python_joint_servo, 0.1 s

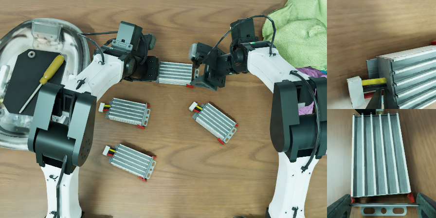R joints 9 129 88 -32 -41 -66, 452 -76 32, 14 69 -71, 98 -17 3, 64. L joints -18 124 84 -26 23 -13, 453 46 30, 27 -47 -84, -21 -88 43, 3. Camera 30 27 906, 33 -1 -94, 0 -100 1
right.servo_j([0.150, 2.249, 1.534, -0.551, -0.720, -1.159])
right.gripper.move(0.064)
left.servo_j([-0.313, 2.172, 1.474, -0.446, 0.394, -0.222])
left.gripper.move(0.003)

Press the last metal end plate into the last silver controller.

right.servo_j([0.157, 2.259, 1.509, -0.529, -0.795, -1.154])
right.gripper.move(0.053)
left.servo_j([-0.341, 2.173, 1.497, -0.447, 0.413, -0.234])
left.gripper.move(0.004)
